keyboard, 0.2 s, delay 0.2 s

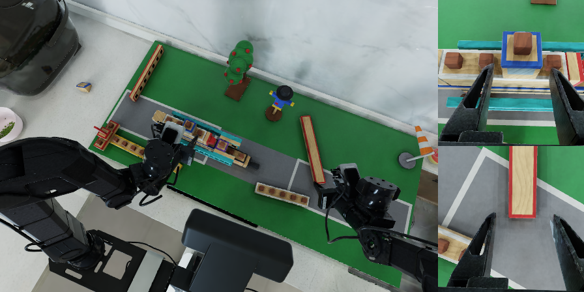R 310 669 87, -5 81 59, 100 -1 10, 52. L -91 603 216, 33 49 81, 92 3 -40, 49. Camera 740, 0 96 29, 100 0 0

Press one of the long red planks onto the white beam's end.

R> d1 f11 w8
